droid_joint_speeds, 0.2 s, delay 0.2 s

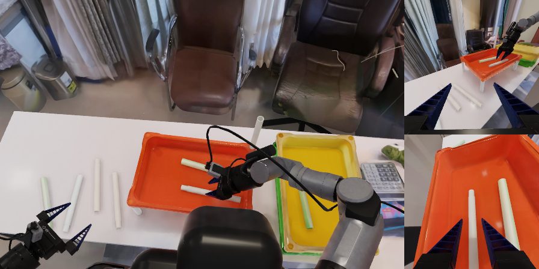R joints 101 -169 -90 -90 -124 31 -138, 373 19 132, -1 72 -70, 98 -14 -16, 46. L joints 58 76 5 -90 19 -69 56, 213 425 249, 80 -58 -18, -59 -81 -1, 103. Camera 7 2 1204, 48 5 -87, 8 -100 -1

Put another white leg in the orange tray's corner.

[0.30, -0.08, -0.30, 0.09, 0.38, 0.13, 0.12, 0.60, 0.00, 0.00, 0.00, 0.00, 0.00, 0.00, 0.00, 0.00]
